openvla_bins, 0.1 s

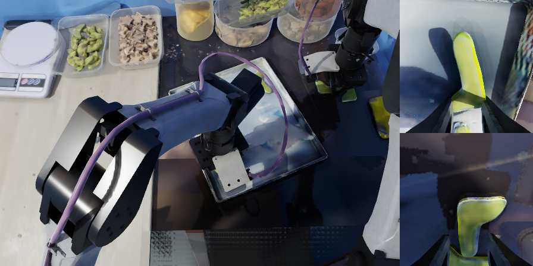R 321 -112 812, 4 46 88, -2 -88 47, 32. L 40 62 743, 3 47 88, -91 39 -17, 24. Camera 688, -5 -46 -88

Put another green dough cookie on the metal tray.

128 128 128 128 128 128 94 128 128 128 129 128 128 39
